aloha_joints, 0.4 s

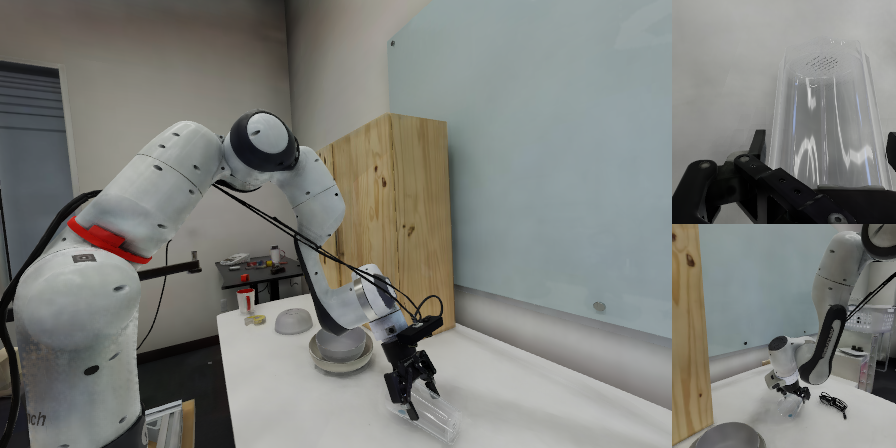R joints 21 38 -18 -120 -47 154 -56, 577 -32 40, 13 -47 -87, -97 -26 0, 87. Camera 153 -476 498, 45 89 -5, 89 -45 -6
[0.371, 0.666, -0.315, -2.090, -0.816, 2.688, -0.975, 1.00]

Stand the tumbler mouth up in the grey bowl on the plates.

[0.375, 0.677, -0.317, -2.077, -0.819, 2.683, -0.970, 1.00]
